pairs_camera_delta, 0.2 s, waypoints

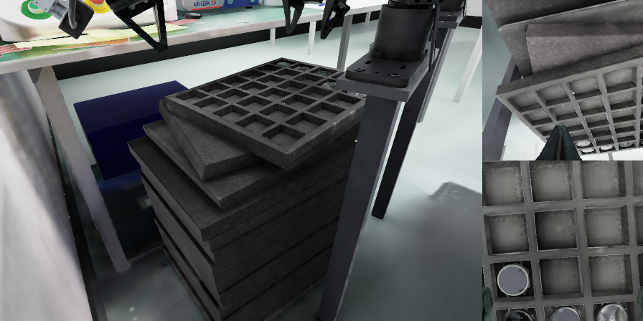R 150 -301 667, -24 91 32, -64 -40 65, 98. L -119 -170 414, 32 69 65, -44 -50 75, 0. Camera 127, -3 -83 -56

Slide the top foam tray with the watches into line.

R: position x=-20 y=+34 z=-1 rotation rx=-1.4 ry=-4.6 rz=-0.3 | L: position x=-1 y=+16 z=+10 rotation rx=+0.6 ry=-0.8 rz=-4.2
